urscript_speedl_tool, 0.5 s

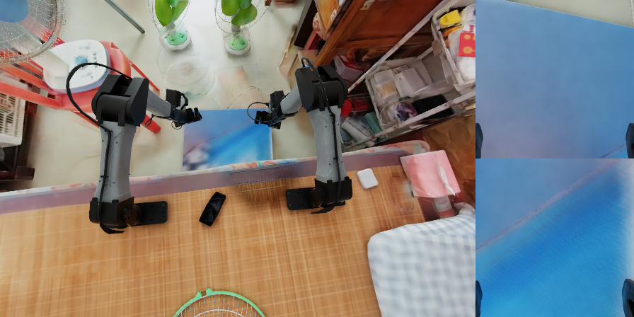R 179 840 385, -25 95 19, 96 27 -10, 98. L -216 828 393, 27 91 31, 94 -32 15, 98. Camera 920, 4 98 21, 100 -4 0

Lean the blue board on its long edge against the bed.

speedl(in_tool([0.074, -0.009, 0.021, 0.01, 0.09, 0.03]), a=5) # right
rq_move(0) # right
speedl(in_tool([0.059, 0.016, 0.022, -0.01, 0.05, 0.02]), a=5) # left
rq_move(0) # left
